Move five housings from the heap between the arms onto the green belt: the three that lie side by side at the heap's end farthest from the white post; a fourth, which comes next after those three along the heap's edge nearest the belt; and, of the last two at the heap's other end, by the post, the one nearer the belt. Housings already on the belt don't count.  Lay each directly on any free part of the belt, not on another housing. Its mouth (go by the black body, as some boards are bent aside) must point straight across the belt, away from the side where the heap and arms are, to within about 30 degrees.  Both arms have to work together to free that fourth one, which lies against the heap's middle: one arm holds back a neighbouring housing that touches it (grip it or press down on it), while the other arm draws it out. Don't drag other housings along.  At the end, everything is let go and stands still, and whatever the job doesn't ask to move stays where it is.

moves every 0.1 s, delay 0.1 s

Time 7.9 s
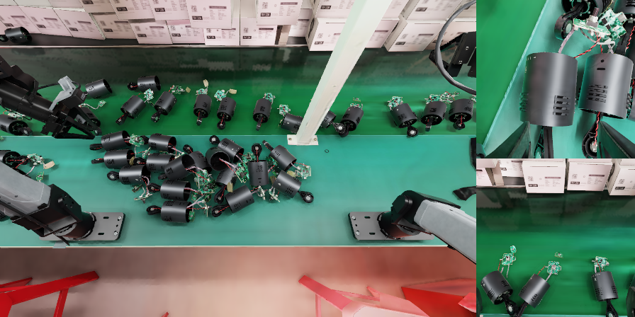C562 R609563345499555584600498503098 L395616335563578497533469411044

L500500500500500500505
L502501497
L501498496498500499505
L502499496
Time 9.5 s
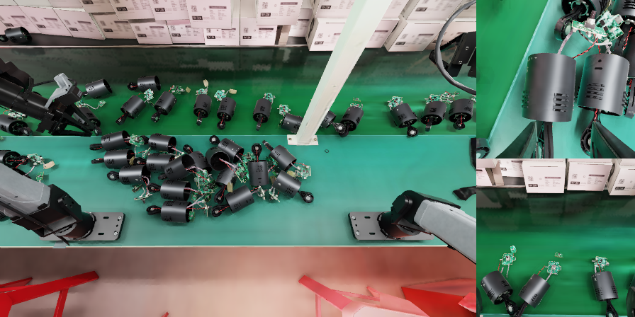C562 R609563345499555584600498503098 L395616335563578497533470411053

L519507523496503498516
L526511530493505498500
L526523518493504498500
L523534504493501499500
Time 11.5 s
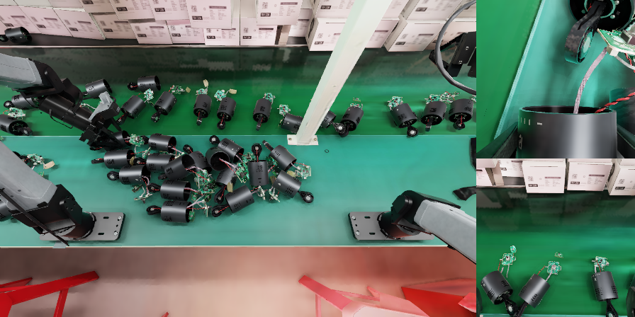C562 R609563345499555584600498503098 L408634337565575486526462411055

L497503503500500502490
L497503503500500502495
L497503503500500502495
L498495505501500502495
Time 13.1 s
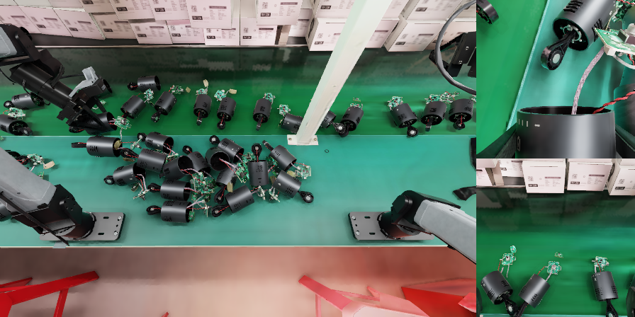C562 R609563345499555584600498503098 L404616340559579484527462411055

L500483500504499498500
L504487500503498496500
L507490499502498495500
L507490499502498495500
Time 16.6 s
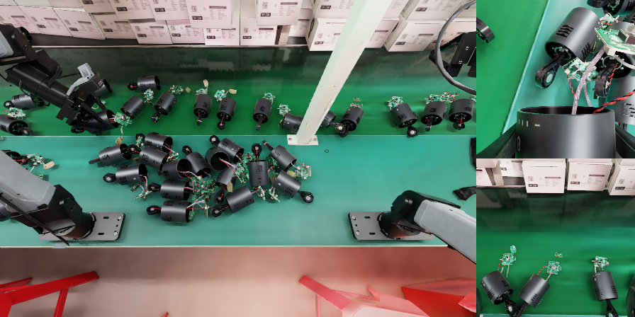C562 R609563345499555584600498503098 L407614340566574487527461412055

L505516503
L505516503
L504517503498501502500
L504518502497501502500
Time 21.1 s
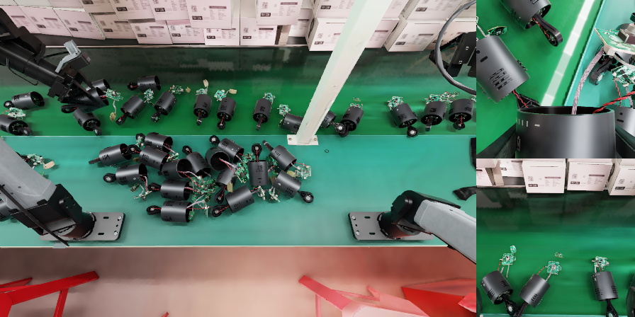C562 R609563345499555584600498503098 L391610362564577505546467417055

L441502554501462493500
L442500554500461492500
L442499553500460491500
L441500552500459490500
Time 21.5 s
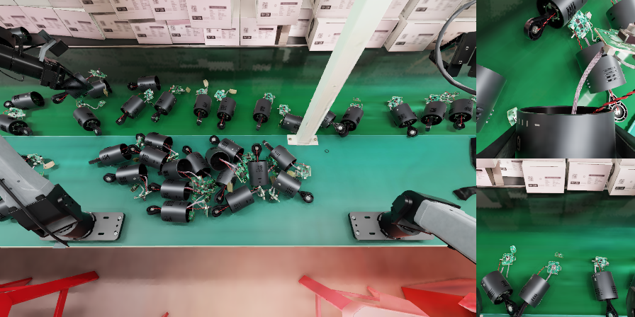C562 R609563345499555584600498503098 L371613382557575533573472438055

L437503550498458491500
L434505548497457492500
L434507548497457491500
L434509547497457491500
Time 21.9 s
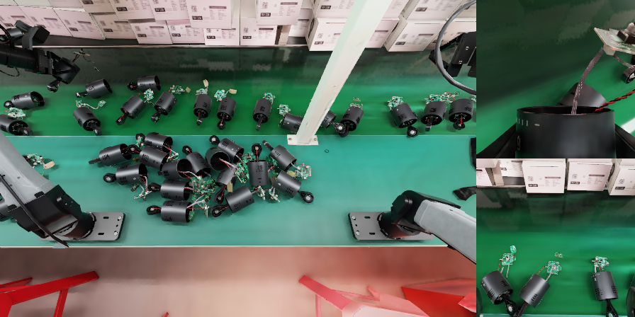C562 R609563345499555584600498503098 L351614402540571558591472470055

L453521545497464491500
L472533543497471492500
L494549529494481492500
L510558518493489493500
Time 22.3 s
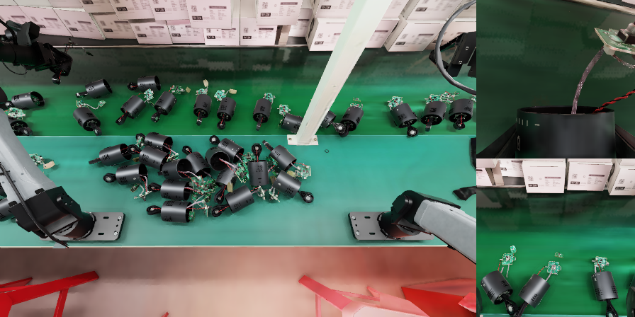C562 R609563345499555584600498503098 L338623417524569568594467499055

L516549511494494495500
L514540505495496497500
L507531501496497498500
L503527499496497498500
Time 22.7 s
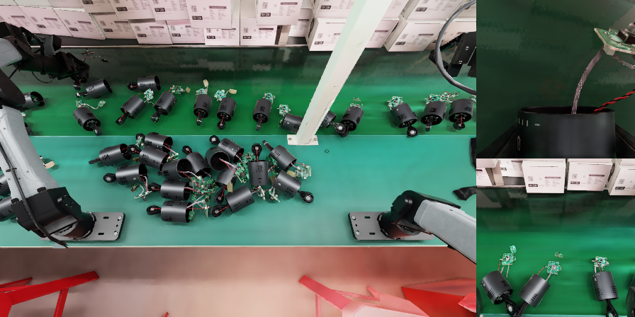C562 R609563345499555584600498503098 L344634422524569568593464503055

L501521497496498499500
L501520495496499499500
L499513496498500499500
L497506496499500500500
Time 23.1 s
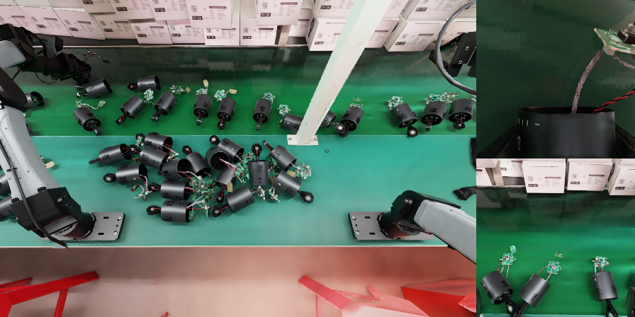C562 R609563345499555584600498503098 L343635422524569568593464504055

L497506496
L497507496
L497507496
L497507496
L497507496
L497507496
L497507496
L497507496
L498506497
L499507497
L500506497
L500506497
L500506497
L500506497
L500506498
L501506498
L501506498
L501506498
L501506498499501499526
L501506498499500499526
L501505498499500499514
L500503498
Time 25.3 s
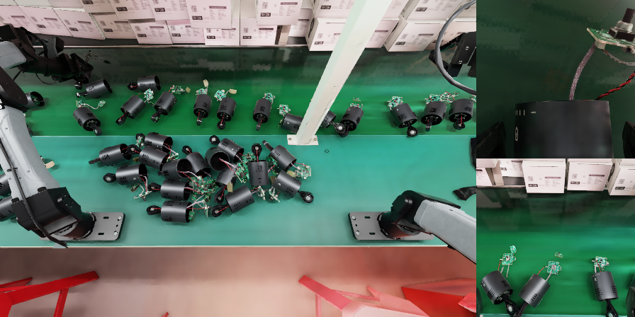C562 R609563345499555584600498503098 L344636422524569568593464504079

L500503498
L500502498
L494487496501500500500
L488470494503500501500
L482454487503500501500
L476435483505500502500
L481426469505504504500
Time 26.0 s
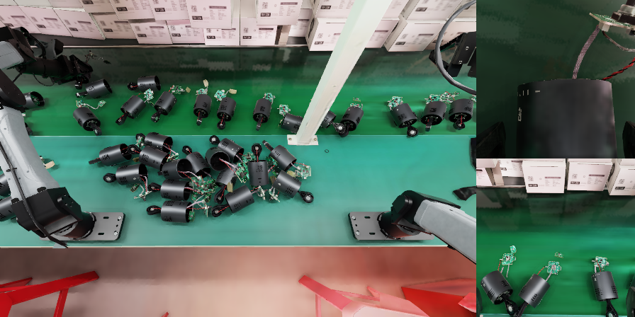C562 R609563345499555584600498503098 L342635417528572564591460506079

L490418461508509506500
L513427449509519508500
L532446440509526510500
L544466435509532510500
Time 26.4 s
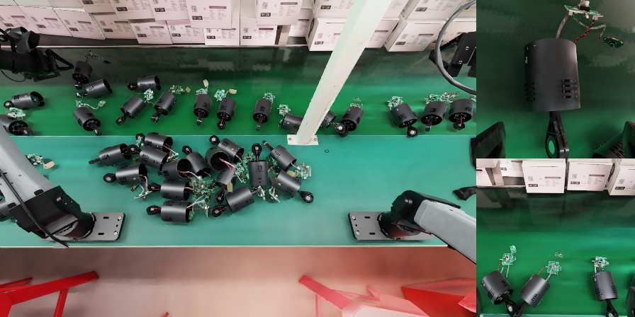C562 R609563345499555584600498503098 L344619401533572561593463494079

L547476433509535511500
L545477434510536511500
L543475435512537512500
L544476436512539515500
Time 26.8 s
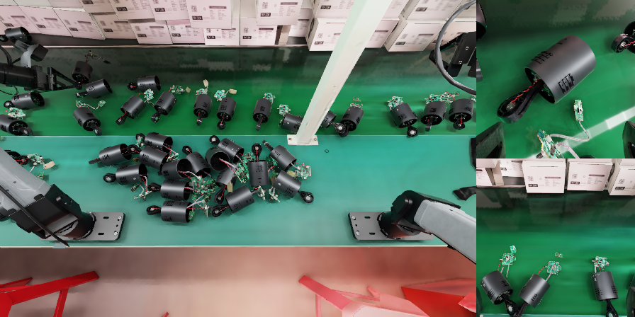C562 R609563345499555584600498503098 L361618377550573546586465463079

L546480435511540516500
L545483434511540516500
L543486432510540515500
L544488432510540514500
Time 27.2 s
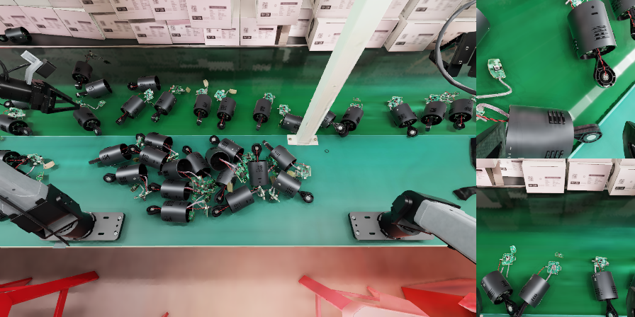C562 R609563345499555584600498503098 L376615355558576529569474432079

L544489432509539513500
L542492435508535511500
L539495438507532510500
L532500449507524509500
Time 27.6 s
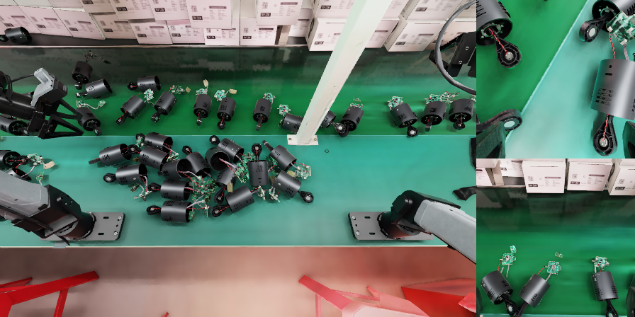C562 R609563345499555584600498503098 L391614333559580512542483411079

L526504458506518508500
L519504471504509505500
L514503481503504502500
L507500490
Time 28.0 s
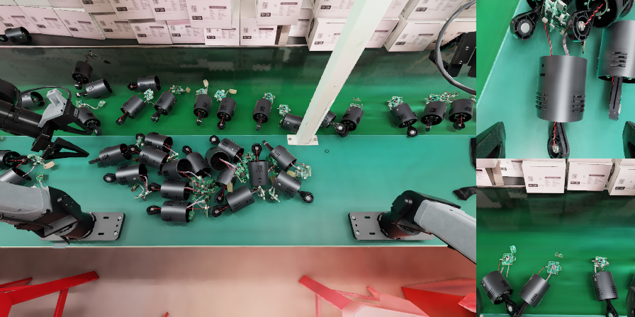C562 R609563345499555584600498503098 L398616322557582507531487406079

L504498495
L502496499
L501495501502500500500
L501495501
L501495501
L500495501
L500495501
L500495502503500500500
L500495502503501500500
L501495502
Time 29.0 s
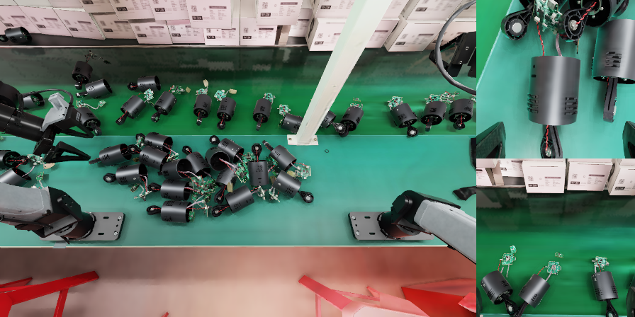C562 R609563345499555584600498503098 L399616321557582507530487406079

L501495502
L501495502
L500495502
L500495502
L500495502
L500496502
L505504502501500499500
L510513502500500498500
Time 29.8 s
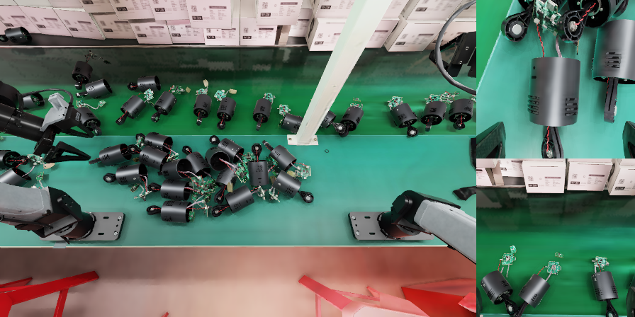C562 R609563345499555584600498503098 L399616321557582508530488405079

L516524502
L520531500498500497500
L519531497496500497500
L517529494495499497500
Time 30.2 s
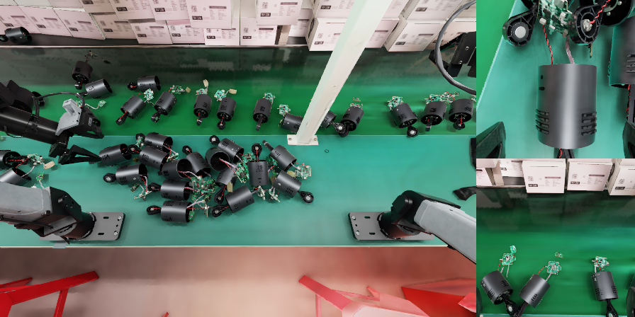C562 R609563345499555584600498503098 L403624324557582510527493404079

L514525494495498497500
L513523493495498497500
L511519493495498498500
L510516493495498498500
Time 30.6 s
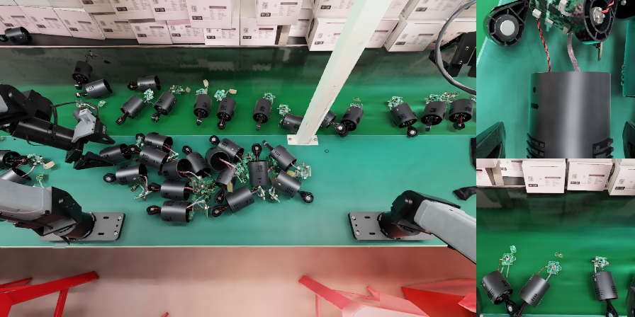C562 R609563345499555584600498503098 L406632324557581509527492404079

L507510493495498498500
L505507493495498498500
L501503496497498500500
L498501498499498501500
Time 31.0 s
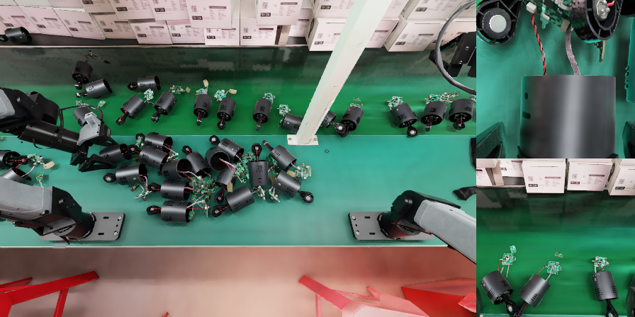C562 R609563345499555584600498503098 L406633324558581509527491404079

L498501498499498501495
L498501498499499501495
L499501498499499501490
L499501498499499501490
